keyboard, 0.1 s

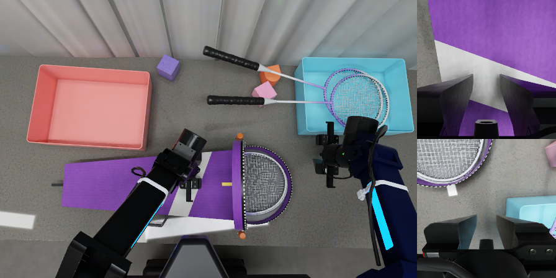R 335 762 92, -6 99 16, 2 -16 99, 31. L -7 807 44, 24 97 -1, -1 -1 -100, 31. Camera 897, 3 98 17, 100 -3 0

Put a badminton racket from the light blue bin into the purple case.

R> d11 r4 w22 i3 j1
